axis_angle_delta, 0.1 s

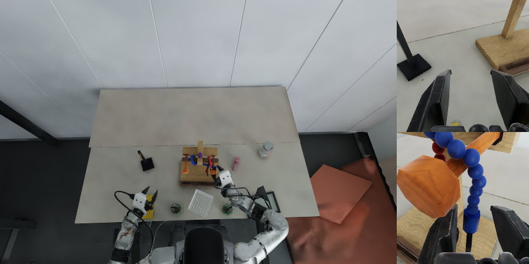R 360 -55 132, 84 47 -28, 49 -87 0, 32. L 255 226 132, 87 -34 -35, -37 -93 1, 37. Camera 78 22 1104, 44 1 -90, 3 -100 1

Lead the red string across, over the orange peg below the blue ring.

right position: -0.6 -0.2 0.2; rotation: 0.96 -0.04 0.29 0.1; gripper: 3.2
left position: 1.0 -2.7 -0.5; rotation: -0.44 -0.42 -0.79 1.2; gripper: 3.8
